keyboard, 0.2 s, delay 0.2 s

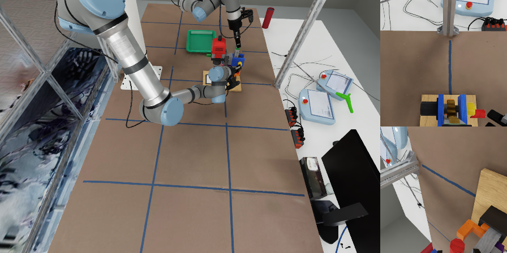R 306 834 1006, 54 50 67, -71 71 4, 38. L 306 695 1095, 34 94 -2, -6 0 -100, 35. Camera 1005, 1 82 57, 100 -1 0

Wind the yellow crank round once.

R> d1 f1 w2 L> x34
